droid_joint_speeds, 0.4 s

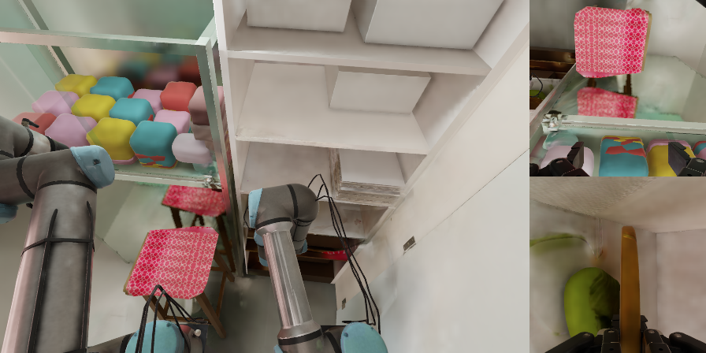R joints 103 -13 102 -234 -110 103, 657 -52 -198, 83 -15 -54, 53 -10 84, 19. L joints 108 -113 106 -109 -99 17, 379 471 402, 44 -1 -90, 2 100 0, 87. Camera -52 6 917, 64 -1 -77, 1 -100 2

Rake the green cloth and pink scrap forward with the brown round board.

[0.02, 0.00, 0.02, -0.02, -0.01, 0.01, 1.00, 0.00, 0.00, 0.00, 0.00, 0.00, 0.00, 0.01]
